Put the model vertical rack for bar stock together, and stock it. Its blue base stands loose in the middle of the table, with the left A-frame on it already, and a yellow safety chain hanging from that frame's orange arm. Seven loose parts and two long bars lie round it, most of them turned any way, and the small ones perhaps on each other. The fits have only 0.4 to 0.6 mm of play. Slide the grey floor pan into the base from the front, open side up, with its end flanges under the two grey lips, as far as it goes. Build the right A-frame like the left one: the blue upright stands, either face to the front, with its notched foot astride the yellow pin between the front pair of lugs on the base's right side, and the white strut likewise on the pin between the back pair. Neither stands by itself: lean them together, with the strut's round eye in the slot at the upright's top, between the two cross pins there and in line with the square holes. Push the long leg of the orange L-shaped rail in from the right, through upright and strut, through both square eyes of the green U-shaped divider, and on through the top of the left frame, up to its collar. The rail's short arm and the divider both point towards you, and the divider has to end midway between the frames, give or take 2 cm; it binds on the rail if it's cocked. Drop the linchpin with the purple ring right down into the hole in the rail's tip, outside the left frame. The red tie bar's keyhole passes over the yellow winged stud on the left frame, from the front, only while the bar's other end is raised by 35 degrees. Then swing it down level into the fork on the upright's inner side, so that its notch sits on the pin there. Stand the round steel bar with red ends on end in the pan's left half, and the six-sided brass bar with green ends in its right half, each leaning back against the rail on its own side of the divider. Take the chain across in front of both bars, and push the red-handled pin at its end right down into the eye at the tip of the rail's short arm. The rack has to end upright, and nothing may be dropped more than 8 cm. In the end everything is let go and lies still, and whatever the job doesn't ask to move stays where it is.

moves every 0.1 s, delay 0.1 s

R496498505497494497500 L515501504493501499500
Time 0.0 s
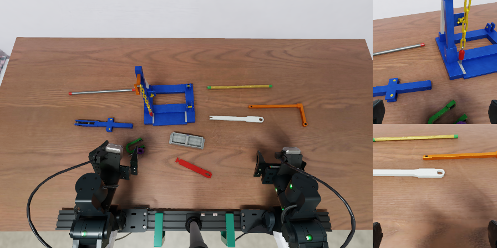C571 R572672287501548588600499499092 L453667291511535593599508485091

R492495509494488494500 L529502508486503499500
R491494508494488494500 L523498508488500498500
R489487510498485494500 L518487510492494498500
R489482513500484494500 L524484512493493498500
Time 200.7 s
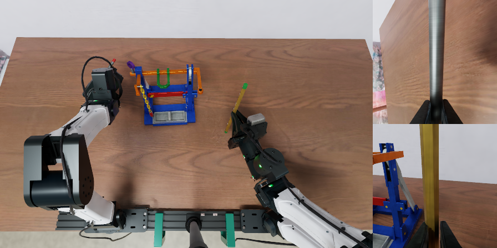C571 R539653314468506595595506531011 L419678345444559558564575485010

L497453478530481501491
L498454476530481500491
L500455473530482499491
L501456471530482499491
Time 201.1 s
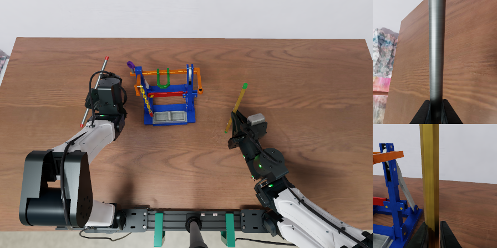C571 R539653314468506595595506531011 L422672338437546563566574512010

L501456469531483498491
L501458466531484497491
L502460463531484496491
L503463461530485495491
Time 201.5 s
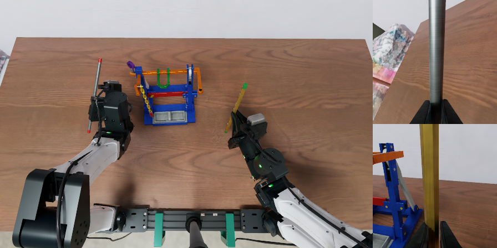C571 R539653314468506595595506531011 L426665329432531566566566537010

L503466460530486494491
L502468458530486493491
L502471457530487492491
L503474455530488491491
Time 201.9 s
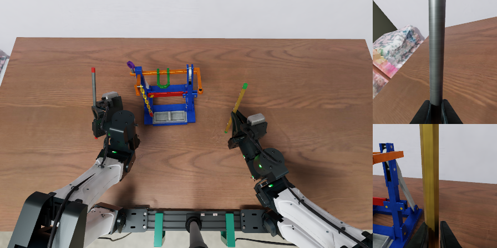C571 R539653314468506595595506531011 L430660318429519568567549556010

L503478455529489490491
L503481455527490488491
L504485458526492487491
L505486461527494485491
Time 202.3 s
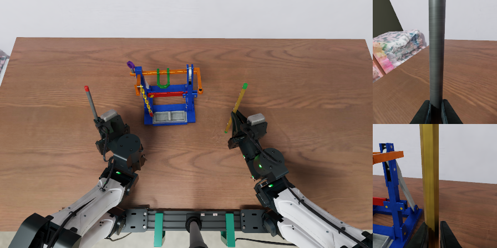C571 R539653314468506595595506531011 L435657306429508570570526567010

L512488470523498484491
L518489478520502485491
L524484493516505486491
L527485504510506491491
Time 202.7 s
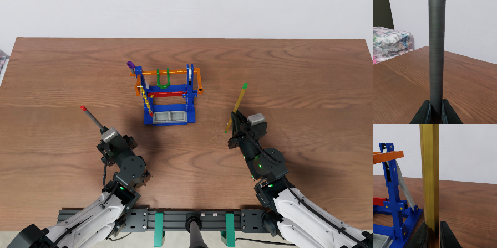C571 R539653314468506595595506531011 L442655299435502576576500565010

L531482512507508493491
L527478513507506493491
L530477517506507494491
L534479521504509496491
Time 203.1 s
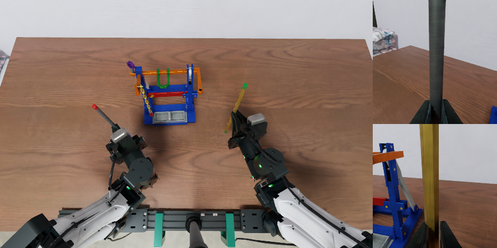C571 R539653314468506595595506531011 L451654302443502582582495557010

L541479525503511497491
L532479519504509496491
L532480519504509497491
L534482521503509498491
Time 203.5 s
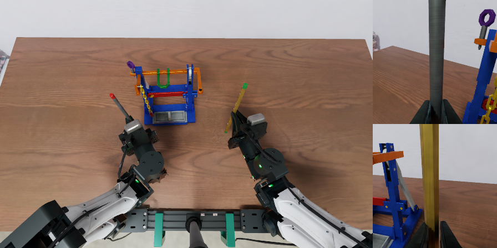C571 R539653314468506595595506531011 L461653308452503588588495548010

L542481525502511498491
L533480519502509498491
L531481522502508498491
L531483527502508499491
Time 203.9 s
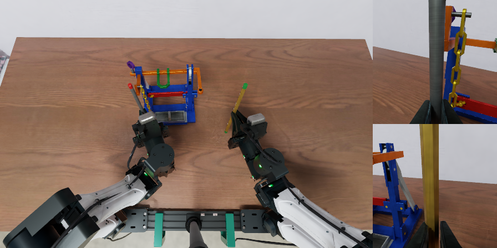C571 R539653314468506595595506531011 L470652314461504592592497539010

L529484526502507499491
L519485527503505498491
L508484528503502498491
L502483529503500498491
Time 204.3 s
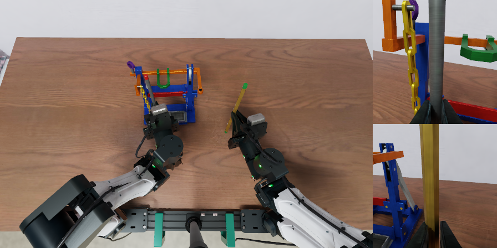C571 R539653314468506595595506531011 L478654321469507595595499531010

L501485523503499498491
L500489518502499499491
L499492514
L498490513502498498491
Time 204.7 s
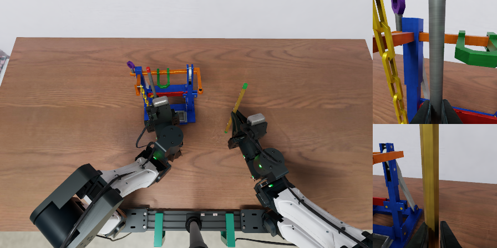C571 R539653314468506595595506531011 L479656327471509595596501530010

L498487512503498498491
L498485512503497497491
L498487512503497497491
L498487512503497497491
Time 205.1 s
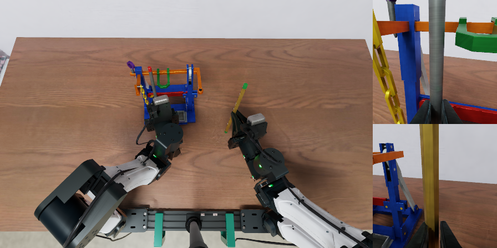C571 R539653314468506595595506531011 L478659328471511595596503529010

L498485511504497497491
L498482509505497496491
L498480508506497496491
L498479508506497496491
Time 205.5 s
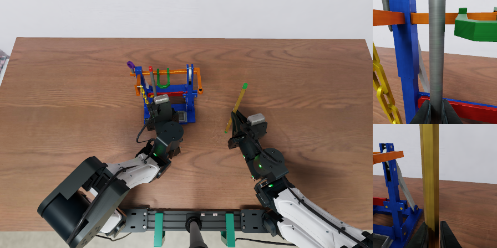C571 R539653314468506595595506531011 L478661329471513595596504528010

L497479508506496496491
L497479508506496496491
L498482506505497497491
L498488502503498498491
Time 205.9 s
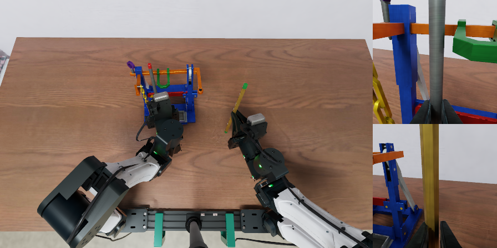C571 R539653314468506595595506531011 L479658331471511595596501529010

L497492500
L497493500
L498494500
L498494499
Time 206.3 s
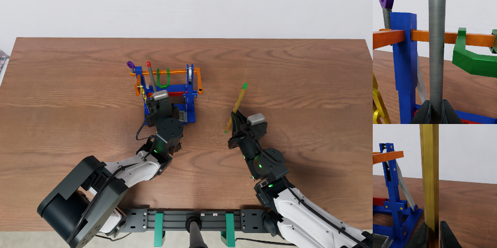C571 R539653314468506595595506531011 L478657332470510595595500530010

L499496499
L499497499
hold
hold
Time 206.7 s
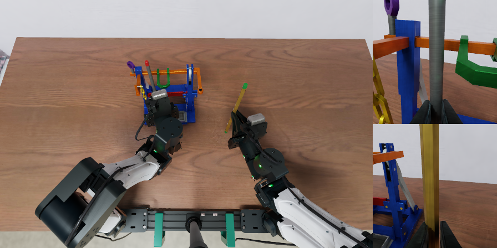C571 R539653314468506595595506531011 L478656331469509595595499531010

hold
L500509501495500500491
L500515502491499499491
L500514503492499497491
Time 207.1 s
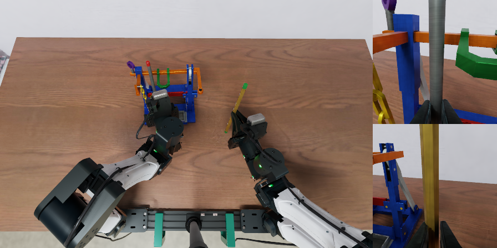C571 R539653314468506595595506531011 L478658331469513594595504531010

L502507505496500494491
L502505507498500494491
L503506507498501495491
L504508506498502496491
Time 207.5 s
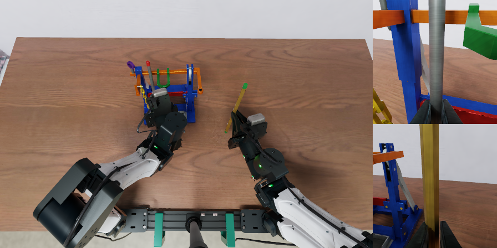C571 R539653314468506595595506531011 L477661332467520592594505533010

L504511506497502497491
L504513506497502498491
L504515507497502499491
L504516505497502499491
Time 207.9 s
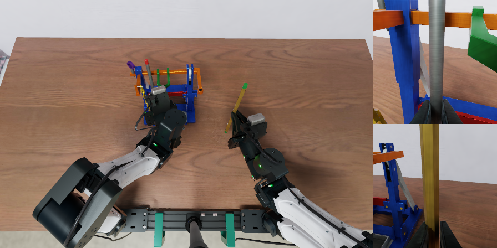C571 R539653314468506595595506531011 L476661334467522592594502533010

L504515504497502500491
L505511503
L504511502
L504511502
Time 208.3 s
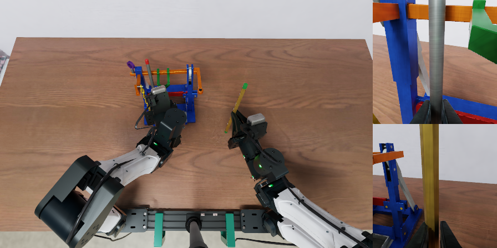C571 R539653314468506595595506531011 L477662334468523592594503533010

L504511502
L503509502
L502504501
hold
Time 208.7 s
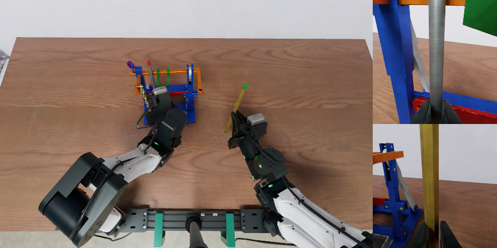C571 R539653314468506595595506531011 L477665334469524592595504532010

hold
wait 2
L501500500500500500518
L502500499500500500518
L502500499500500500514
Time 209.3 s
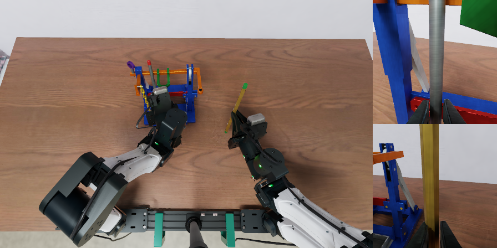C571 R539653314468506595595506531011 L478665335469524592595502531020

L500503497
L500502488
L500500479
L504502466498503501500
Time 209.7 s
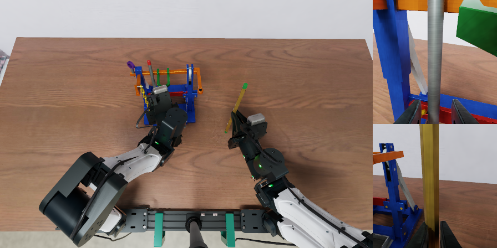C571 R539653314468506595595506531011 L478664335469524592595501531027

L509504456497506500500
L508515466495512500500
L505524480495516499500
L506534486493521501500
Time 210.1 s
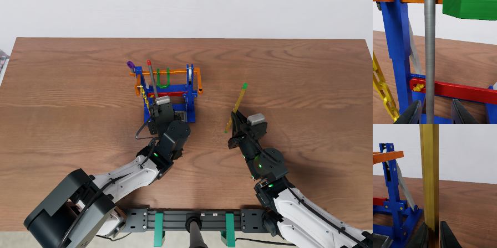C571 R539653314468506595595506531011 L482664326477525594597499524027

L508542487490525504500
L508541485491528506500
L508539483492530507500
L505539478492531508500
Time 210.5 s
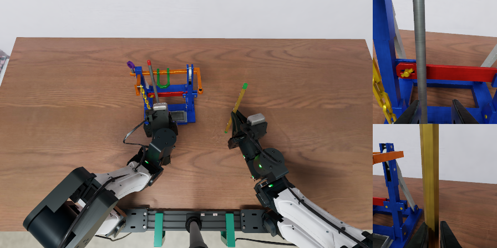C571 R539653314468506595595506531011 L482669324494526596600495508027

L503538475493532509500
L497540468492532509500
L493543462491533509500
L498535466492527507500
